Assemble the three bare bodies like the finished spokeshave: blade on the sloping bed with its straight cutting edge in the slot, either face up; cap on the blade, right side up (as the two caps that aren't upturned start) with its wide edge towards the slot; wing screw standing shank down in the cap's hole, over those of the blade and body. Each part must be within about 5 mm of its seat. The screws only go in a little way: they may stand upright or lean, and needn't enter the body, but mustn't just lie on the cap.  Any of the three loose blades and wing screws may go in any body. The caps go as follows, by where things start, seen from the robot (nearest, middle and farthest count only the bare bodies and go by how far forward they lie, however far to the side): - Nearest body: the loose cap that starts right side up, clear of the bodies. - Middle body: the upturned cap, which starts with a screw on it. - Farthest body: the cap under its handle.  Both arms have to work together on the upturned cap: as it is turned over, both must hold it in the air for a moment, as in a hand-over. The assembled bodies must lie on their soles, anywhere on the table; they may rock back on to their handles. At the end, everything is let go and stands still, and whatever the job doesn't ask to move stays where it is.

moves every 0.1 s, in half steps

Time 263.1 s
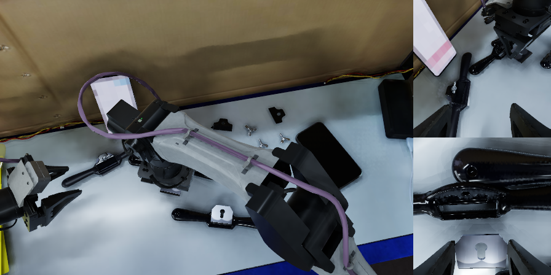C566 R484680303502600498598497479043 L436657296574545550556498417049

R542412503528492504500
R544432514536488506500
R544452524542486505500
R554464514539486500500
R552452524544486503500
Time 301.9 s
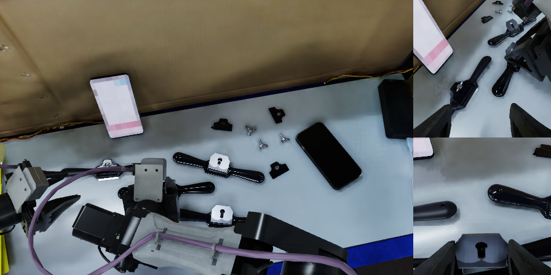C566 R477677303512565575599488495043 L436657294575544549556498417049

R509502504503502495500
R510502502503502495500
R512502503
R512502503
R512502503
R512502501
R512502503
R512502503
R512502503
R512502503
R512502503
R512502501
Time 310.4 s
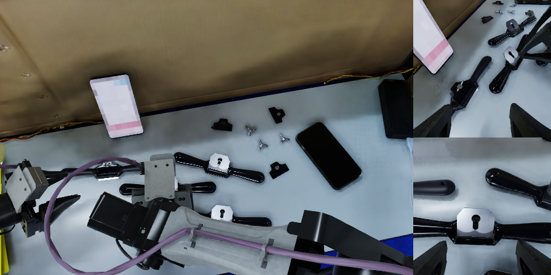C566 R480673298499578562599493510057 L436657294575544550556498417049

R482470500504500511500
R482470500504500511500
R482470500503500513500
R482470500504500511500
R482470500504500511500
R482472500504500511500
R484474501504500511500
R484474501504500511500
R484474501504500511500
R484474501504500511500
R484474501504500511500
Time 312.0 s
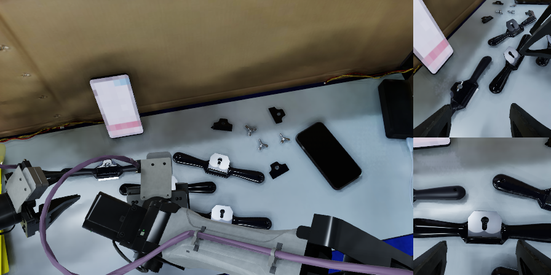C566 R478670298495577563600498509057 L436657294575544550556498417049

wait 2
R509502514498502500500
R519502527
R534504548494506499500
R549508566492508498500
R558510572490508498500
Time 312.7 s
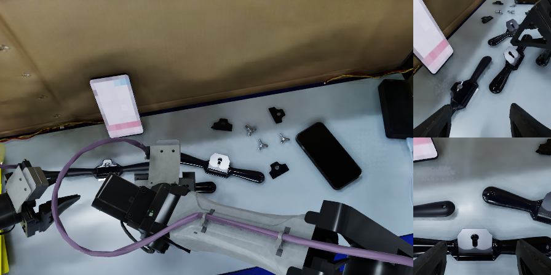C566 R481669303497578562600500505057 L436657294575544550556498417049

R560514570488504497500
R560516564488502497500
R560518562486502497500
R544518544489500495500
R544518544489498495500
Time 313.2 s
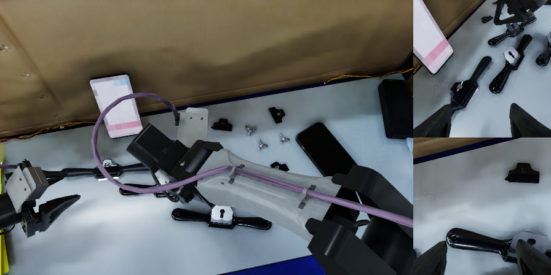C566 R493670319502582558600501496057 L436657294575544550556498417049

R542516550488500497500
R548518562488502497500
R539516556490502498500
R539524547489500495500
R535534536487498493500
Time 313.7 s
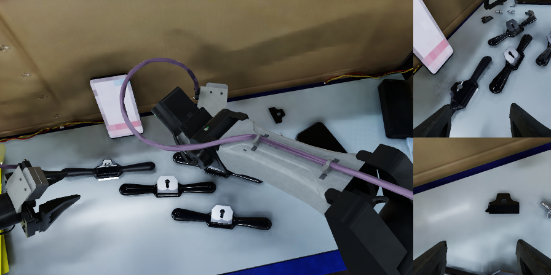C566 R501668330502583556600503491057 L436657294575544550556498417049

R534542532485496493500
R534544530484498490500
R532544523486498491500
R525540518485498493500
R520540511487496493500
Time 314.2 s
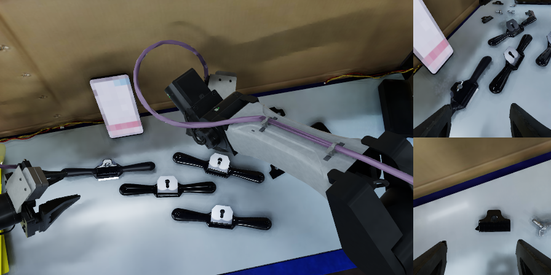C566 R505669337503584554599503489057 L436657294575544550556498417049

R520540511487496493500
R521540509487496493500
R521540509488498491500
R521540509487498493500
R515540505489498494500
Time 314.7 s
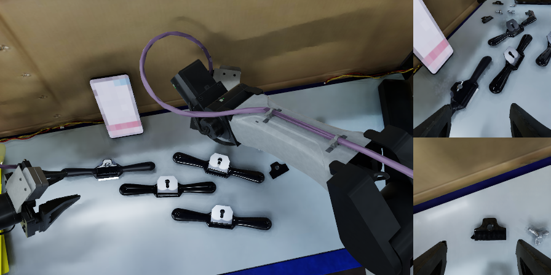C566 R508669340504585552599503488057 L436657294575544550556498417049

R514540501489496494500
R511540496490496492500
R509538496490496492500
R509538496489496494500
R509538496491496494500
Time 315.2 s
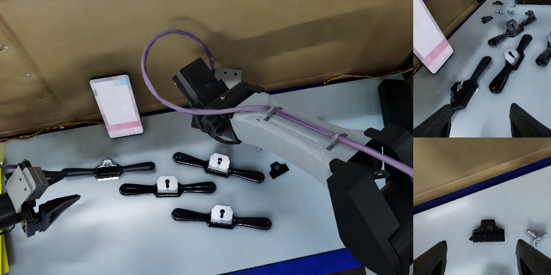C566 R508669340504585552599503488057 L436657294575544550556498417049

R509538496491496494500
R509538496491496494500
R509538496491496494500
R509538496491496494500
R511538496491498494500
R511538496491498494500
R509534496491498494500
R509528498493498494500
R509526498493498494500
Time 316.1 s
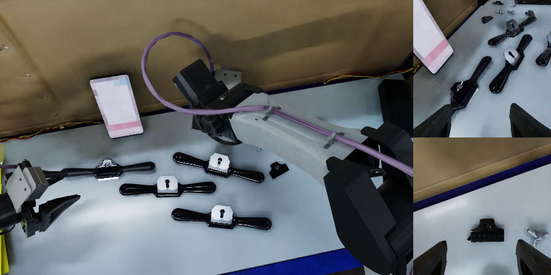C566 R508671340504586551599502488057 L436657294575544550556498417049

R507526497493498494500
R507526497493498494500
R507524497495498495500
R507522497495498495500
R507522497495498497500
R507522497495498497500
R507522497495498497500
R507522497495498495500
R509522498495498495500
R507522497495498497500
R506520499
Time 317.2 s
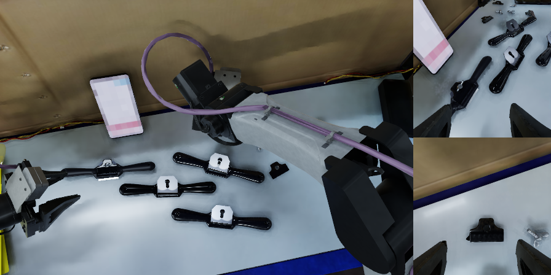C566 R508671340505586550599501489057 L436657294575544550556498417049

R507520497
R507518497
R507518497
R505518497
R505518497
R505518497
R507518497
R507518497
R505518497
R505516497
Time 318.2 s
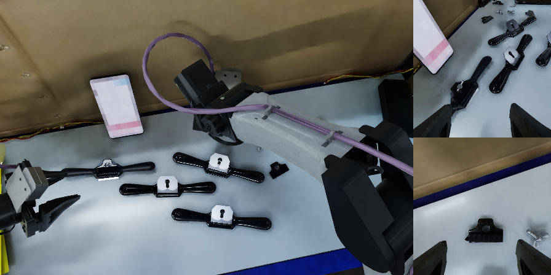C566 R509672340504587549599501489057 L436657294575544550556498417049

R505516497
R505514497
R505514497
R505514497
R505514497
R505514497
R505514497
R504510499
R502506498
R500504498
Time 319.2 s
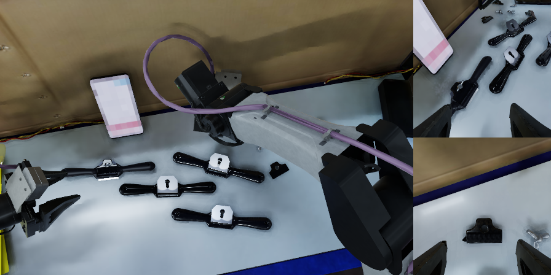C566 R509673340505587548599500490057 L436657294575544550556498417049

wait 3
R500508500
R502514500
R502516502
R502518502
R503518503
R503520503
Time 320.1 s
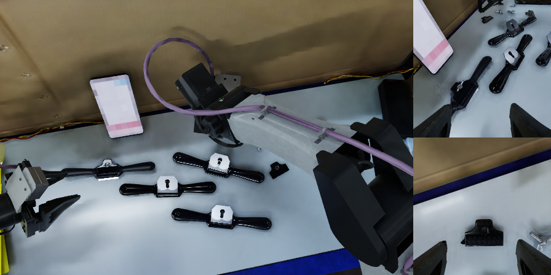C566 R509676340505588548599500490057 L436657294575544550556498417049

R503522505
R503522505
R503522505
R502520502
R501518504
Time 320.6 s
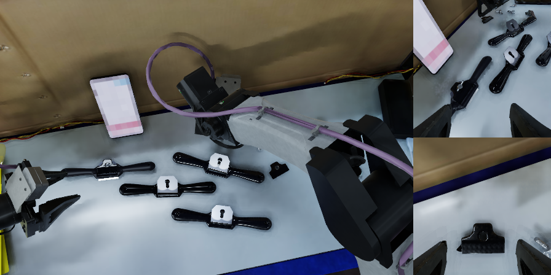C566 R509680341505588548599499490057 L436657294575544550556498417049

R502520502
R502522502
R502522502
R502522502
R502520502
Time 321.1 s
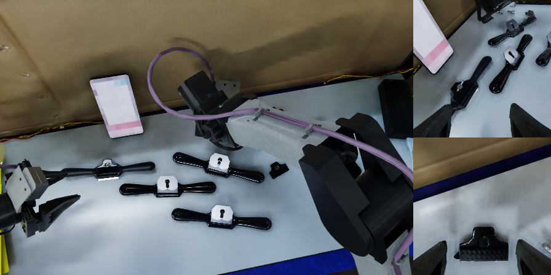C566 R509683341505588548599499490057 L436657294575544550556498417049

R502518502
R502518502
R502518500
R502516500
R504514499
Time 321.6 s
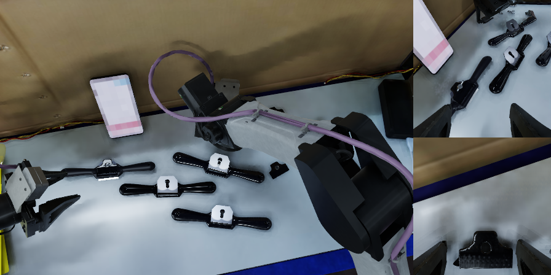C566 R509685342505587549599500490057 L436657294575544550556498417049

R505514497
R505514495
R505514495
R505514495
R500500500500500500500
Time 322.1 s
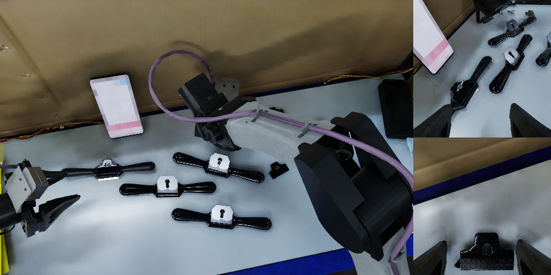C566 R509685342505587549599501490057 L436657294575544550556498417049

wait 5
R500500500500500500495
R500500500500500500495
R500500500500500500491
R500500500500500500491
R500500500500500500491
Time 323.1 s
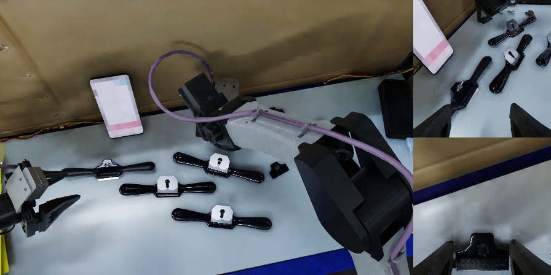C566 R509685342505587549599500490046 L436657294575544550556498417049

R500500500500500500491
R500500500500500500491
R500500500500500500495
R500500500500500500495
R500492500500500500495
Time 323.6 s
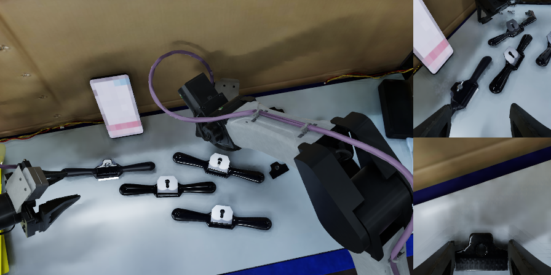C566 R509685342505587549599500490044 L436657294575544550556498417049

R500482500500500500506
R500458500
R500434500
R500406500
R497378505
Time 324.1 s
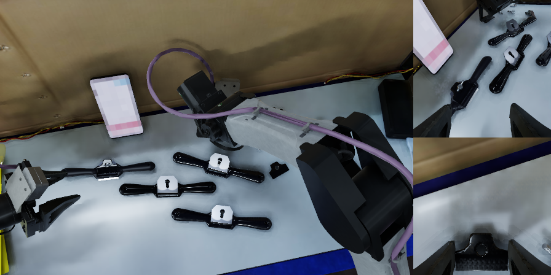C566 R510683341507589546599497490044 L436657294575544550556498417049

R477378485509498504500
R459392462513496505500
R463422455511496505500
R454448439510496502500
R461462434510498500500
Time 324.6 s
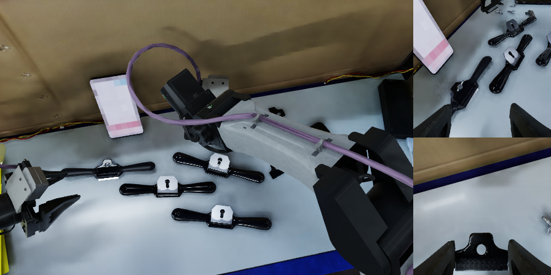C566 R503672335503587548600499495044 L436657294575544550556498417049

R462462432512500501500
R454458431516500501500
R449454434520502504500
R450454436519502506500
R452458436519502506500
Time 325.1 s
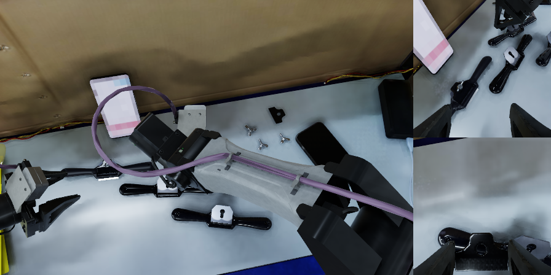C566 R492674318503586551600496502044 L436657294575544550556498417049

R454460439519502506500
R455462443519504506500
R469460465517506508500
R476466470515506507500
R481470473513506505500
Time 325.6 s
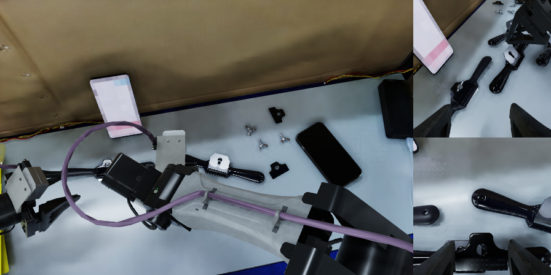C566 R484673307500584555600497505044 L436657294575544550556498417049

R482474471514506503500
R482478471514504503500
R483482474512504503500
R491484484510504502500
R497484493508506500500
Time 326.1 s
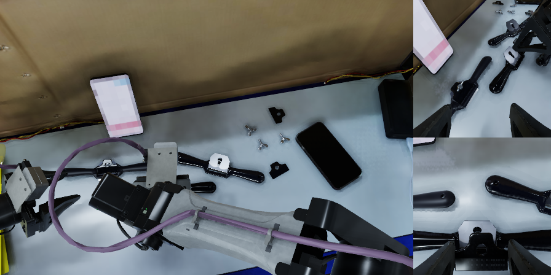C566 R480673302498582557600499505044 L436657294575544550556498417049

R497486493508504500500
R496488491508504500500
R492490488508502500500
R490490488508502500500
R494492490508504500500
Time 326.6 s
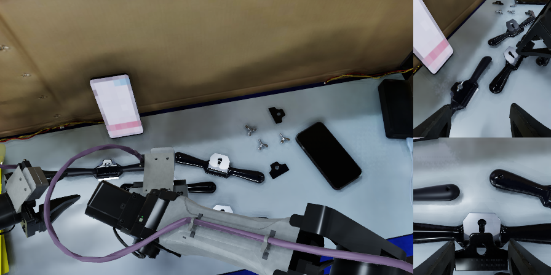C566 R479673299498582558600499506044 L436657294575544550556498417049

R497490495508504500500
R498486500508504500500
R500484502508504500500
R499484504508504500500
R499484504508504500500
R500486502508504500500
R500486502506504499500
R500486502506504499500
R500484502506504499500
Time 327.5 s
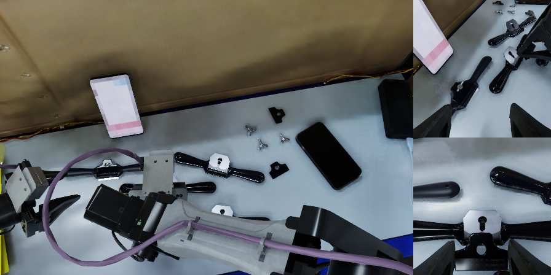C566 R479673299498581558600498506044 L436657294575544550556498417049

R498484502508504502500
R497482503508504502500
R497482503508504502500
R497482503508504502500
R497482503508504502500
R497482503508504502500
R497482503508504502500
R497484503506502501500
R498486502
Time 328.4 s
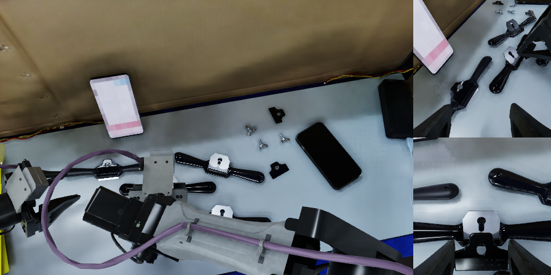C566 R479673299499580560600498504044 L436657294575544550556498417049

R498488502
R498488502
R496488501
R496488501
R496490501
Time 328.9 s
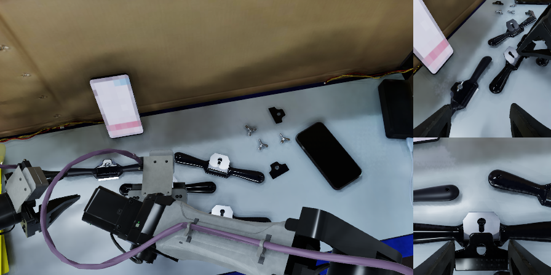C566 R479672299499580560600498504044 L436657294575544550556498417049

R498492502
R498492502
R498492502
R498492502
R498492502
R498492502
R498492502
R498494500
R498494500
R500494500
R500494500
R498494500
R498494500
R498494500
R500496500
R500496500
hold
R502500502498500502500
R503506507494500501500
R504514511487500501500
R502520511484500501500
R503526513482500500500
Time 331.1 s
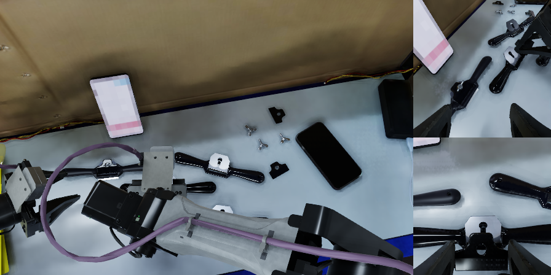C566 R478671301499581559600500503044 L436657294575544550556498417049

R504532509480498498500
R506542501483496494500
R505548497485494495500
R503544497487494495500
R503538497489496495500
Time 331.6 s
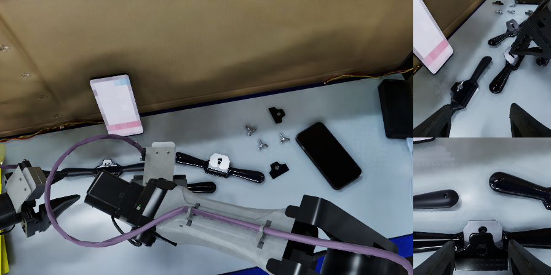C566 R478674302499584555600500503044 L436657294575544550556498417049

R502536498491496496500
R500532500493496496500
R500528500492496498500
R500524500494496499500
R500524500494498499500
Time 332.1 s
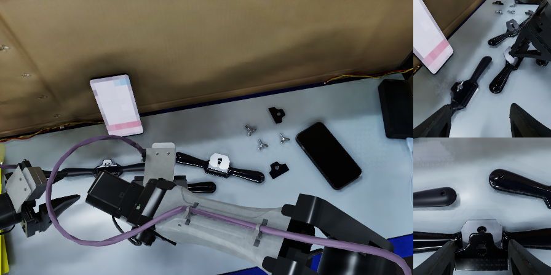C566 R479675302499584554600499503044 L436657294575544550556498417049

R500524500494498499500
R502524500494498499500
R502524500494498499500
R502524500494498499500
R502524498494498499500
R502524498492498498500
R502522498495498497500
R502520498495498497500
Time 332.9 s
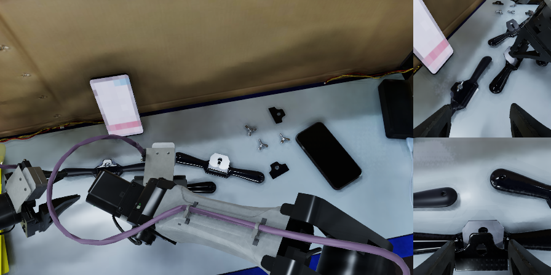C566 R478676302499584554600499503044 L436657294575544550556498417049

R502520498495498497500
R502518498494498499500
R502516498494498499500
R502516498494498499500
R502516498
R502516498
R502514498
R502514498
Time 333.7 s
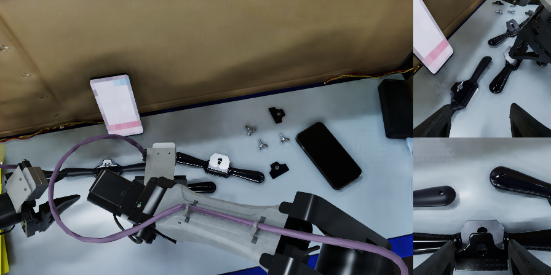C566 R478677302499585553600499503044 L436657294575544550556498417049

R500512498
R500508498
R500508498
R500506498
R500506498
R500510500
R500512500
R502518502
R501524504
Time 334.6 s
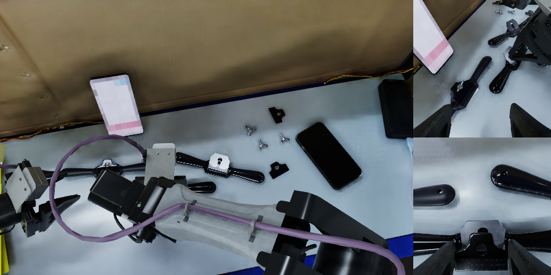C566 R478678302499585552600499504044 L436657294575544550556498417049

R503520503
R503520507
R504518509
R504520511
R503520513
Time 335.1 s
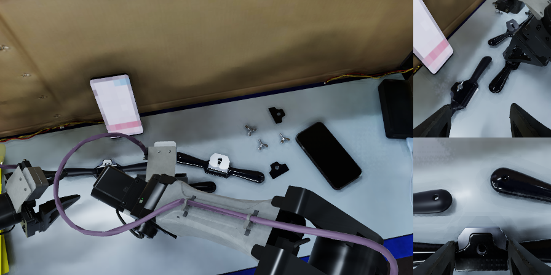C566 R479680304499586552600499503044 L436657294575544550556498417049

R502516511
R498512508
R497508503
R496506501
R496504501
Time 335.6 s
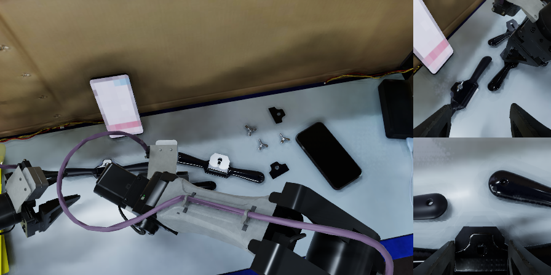C566 R479682305500586552600498503044 L436657294575544550556498417049

R496504499
R496504501
R496504501
R496504499
R496504499
R496504501
R496504501
R496504499
R496504501
R496504499
R496504501
R496504499
R496504499
R496504501
R496504501
R496504499
R496504499
R496504499
R496504501
R496504499
R498502500
R498502500
hold
R498502500500498500515
R498502500500498500515
R498502500500498500510
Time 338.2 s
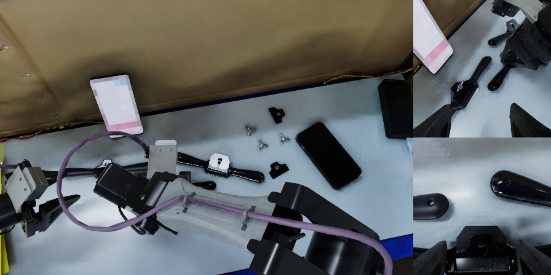C566 R479682305499586552600499504058 L436657294575544550556498417049

hold
hold
hold
R502502500
R502500502
R500494508
